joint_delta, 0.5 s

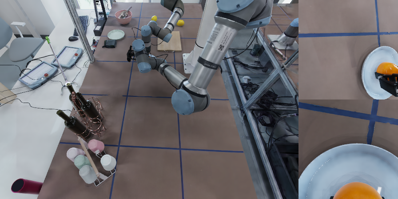R joints 29 -37 70 -83 109 59, 468 -2 23, 0 0 -100, 17 -99 0, 66. L joints -45 -115 -93 -126 -132 -67, 482 186 146, -4 -42 -90, -9 -90 43, 87. Camera 383 1102 1001, 4 -56 -83, -100 -5 -1

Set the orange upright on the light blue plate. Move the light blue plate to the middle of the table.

R499500497503500501522 L500500500500500500501
